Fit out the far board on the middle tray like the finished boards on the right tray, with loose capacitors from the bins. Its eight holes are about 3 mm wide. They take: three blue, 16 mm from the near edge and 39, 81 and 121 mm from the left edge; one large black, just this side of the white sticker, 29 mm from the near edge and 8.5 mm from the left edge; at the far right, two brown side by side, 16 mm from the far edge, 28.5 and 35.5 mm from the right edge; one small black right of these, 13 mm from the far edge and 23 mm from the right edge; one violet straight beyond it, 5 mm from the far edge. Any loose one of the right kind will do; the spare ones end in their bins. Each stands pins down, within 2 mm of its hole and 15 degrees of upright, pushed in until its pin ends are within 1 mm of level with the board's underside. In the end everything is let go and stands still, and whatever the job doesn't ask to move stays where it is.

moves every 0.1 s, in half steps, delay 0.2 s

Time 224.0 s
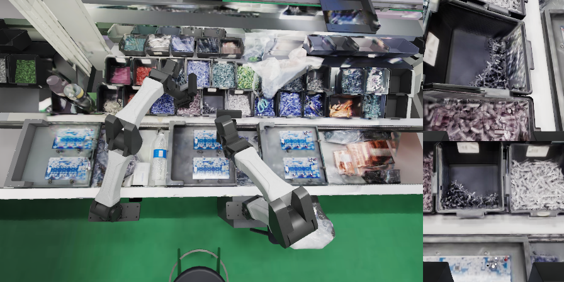C572 R528695322500572570600499501024 L485704359564577504505500400022

L514504500
L512504500
L512504500
L511504498
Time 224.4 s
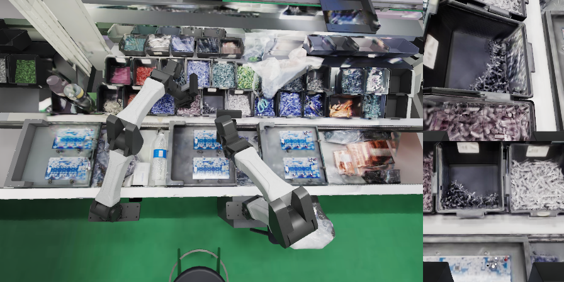C572 R528695322500572570600499501024 L486705360564577504505501400022

L511502498
L509502499
L506502499
hold
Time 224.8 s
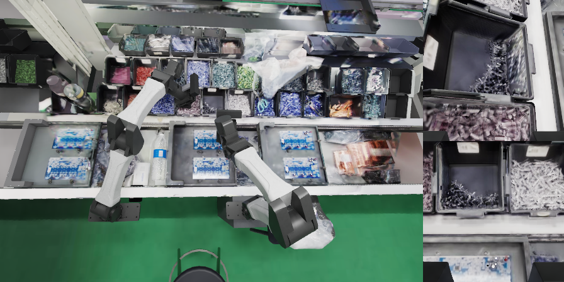C572 R528695322500572570600499501024 L487705360564577504506500400022

hold
hold
hold
hold
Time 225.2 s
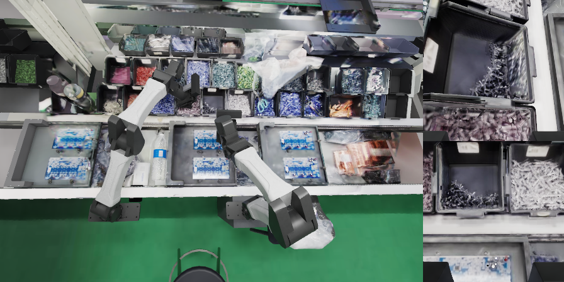C572 R528695322500572570600499501024 L488705360564577504506501400022

L497502499
L497506499
L496510500501502502500
L496514500
L494520499
L495522496
L493524493
L494522494
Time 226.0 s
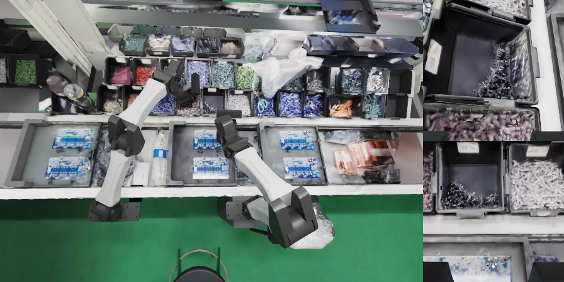C572 R528695322500572570600499501024 L488705361564577506506502400022

L492520491
L492520491
L492520491
L492520491
L492520491
L492520491
L492520491
L492520491
L492520491
L493520493
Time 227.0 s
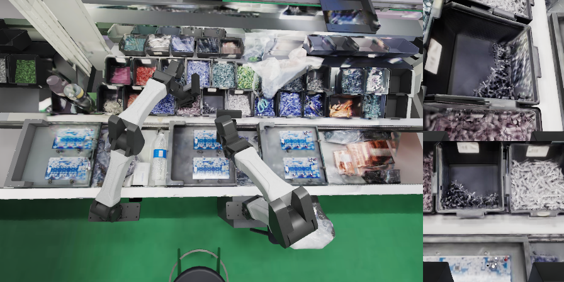C572 R528695322500572570600499501024 L488705361564577506506503400022

L493520493
L493520493
L493520493
L493520493
L493518493497502502508
L495518491497502502508
L494516494497502502506
L494516499
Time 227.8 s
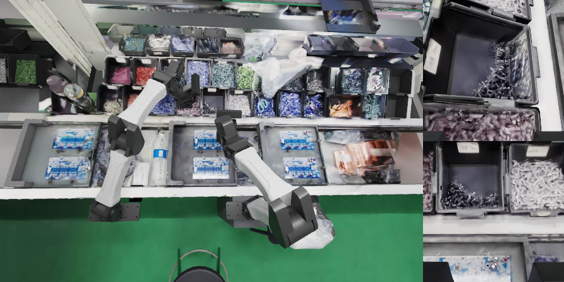C572 R528695322500572570600499501024 L488705360564577505506502400026

L496512500
L496510500
L497506502
L499502506
L499486506
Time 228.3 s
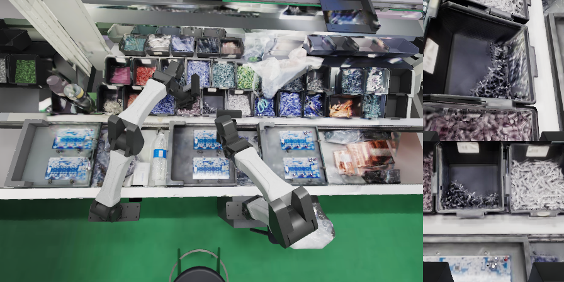C572 R528695322500572570600499501024 L488706360564577505506501400029

L500472507
L496448505508502497494
L497426507515502493494
L495438503513504494500
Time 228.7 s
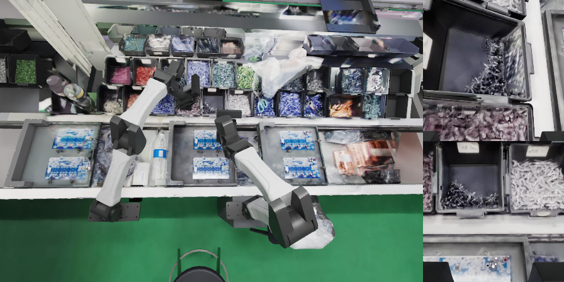C572 R528695322500572570600499501024 L487706359562578501506497400028

L496440500510504494500
L499442503512504493500
L498448501510504494500
L500452500509504492500
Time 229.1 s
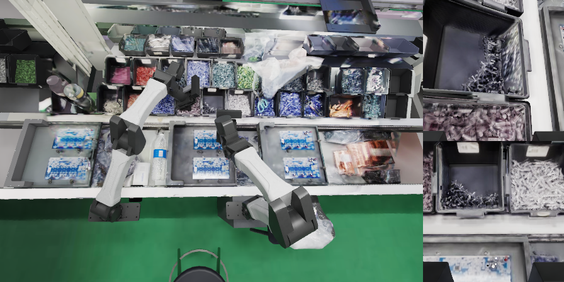C572 R528695322500572570600499501024 L487707358562579500504497400023

L500454500507502493500
L499458498506502494500
L499462498506502494500
L499460498506502494500
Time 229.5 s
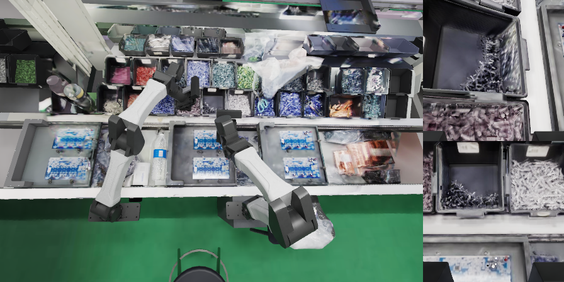C572 R528695322500572570600499501024 L487707357562578501503498400023

L499460498503502493500
L499460498503502493500
L500460500503502493500
L499460498503502493500
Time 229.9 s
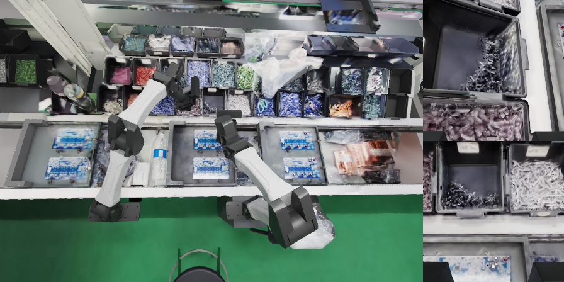C572 R528695322500572570600499501024 L487707357562578501503499400023

L501460502506500494500
L500462504506500494500
L502466503504500495500
L500480504
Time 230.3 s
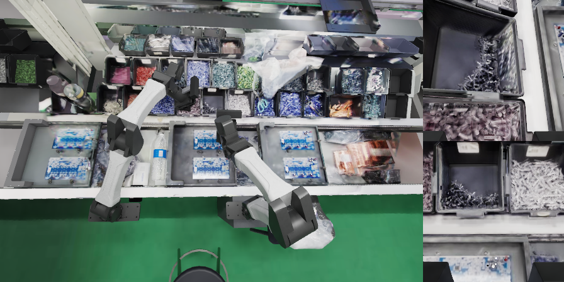C572 R528695322500572570600499501024 L487706357563578500502498400023

L501492506
L501494509
L501494506
L501496506
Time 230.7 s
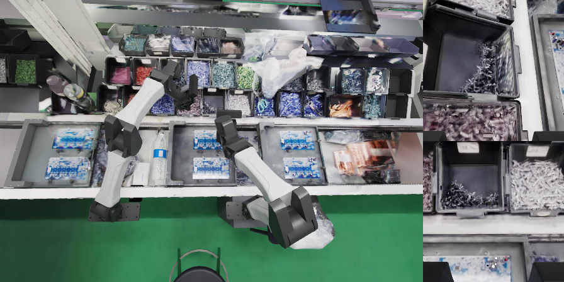C572 R528695322500572570600499501024 L487703356564577500502499400023

L501496506
L501496506
L500498504
L500506500
L499508498
L499508498
L499508498
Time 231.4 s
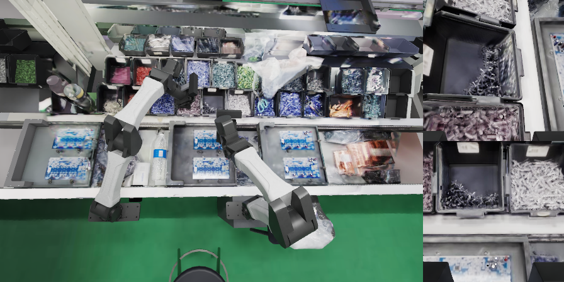C572 R528695322500572570600499501024 L487701357565576502502500400023

L501508497
L503510498
L510514496
L514516496
L517520494
L516524492
L518526491
L521530489495500503500
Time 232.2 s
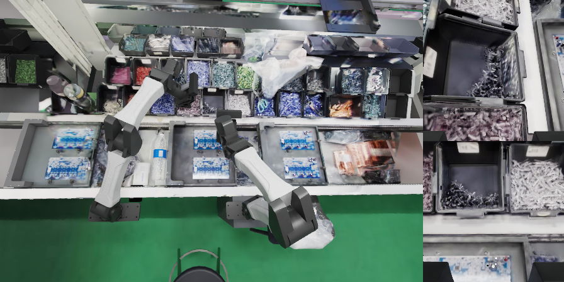C572 R528695322500572570600499501024 L487701358566575503503502400023

L522532486493500504500
L518532487493500504500
L513532490494500506500
L509532492494500506500
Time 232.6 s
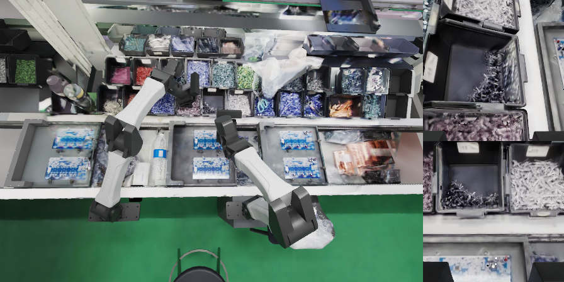C572 R528695322500572570600499501024 L489701358566575504503503400023

L509532492494500506500
L509534492494500506500
L505536490493500504500
L502530492493500504500
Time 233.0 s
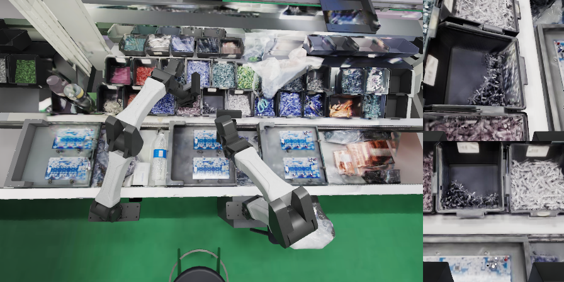C572 R528695322500572570600499501024 L490701358566575504502503400023

L500518496
L497510499
hold
L499494503
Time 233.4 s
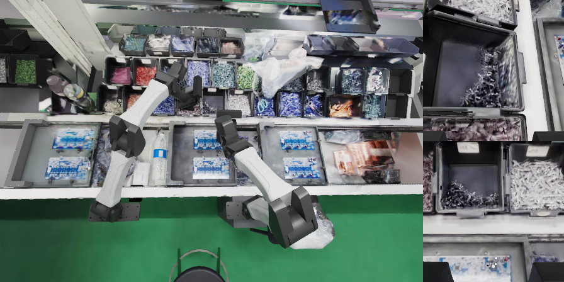C572 R528695322500572570600499501024 L491705357564577501502500400023

L501494502
L501496502
hold
hold
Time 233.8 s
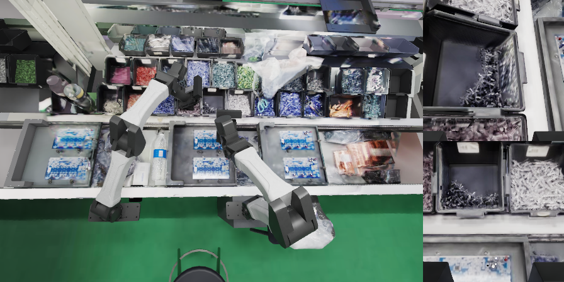C572 R528695322500572570600499501024 L491705357564577502502500400023

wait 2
L499502498
L497502499
L497506499
L496510500502500499500
L496514500
L494518494
L492514491
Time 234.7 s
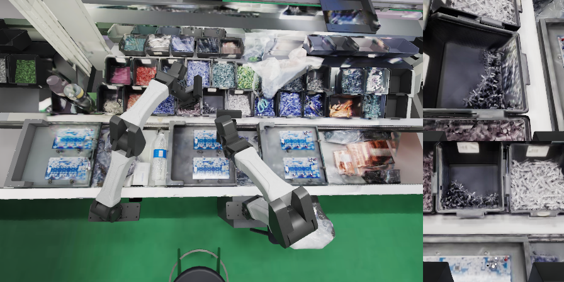C572 R528695322500572570600499501024 L491705358565576503502502400023

L492516491
L492516491
L492516491
L492516491
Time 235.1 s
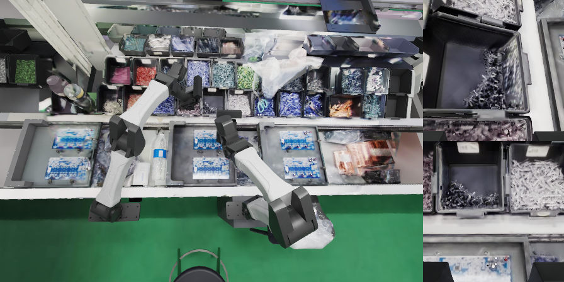C572 R528695322500572570600499501024 L491705358565576503502502400023

L492516491
L492516491
L492516491
L492516491
L492516491
L492516491
L492516491
L492516491
L492516491
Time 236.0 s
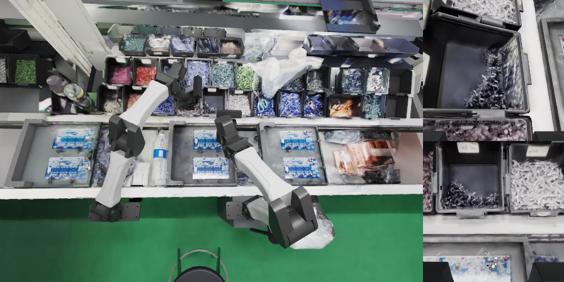C572 R528695322500572570600499501024 L491705358565576504502503400023

L492516491
L495516491
L495516491
L495516491497502502508
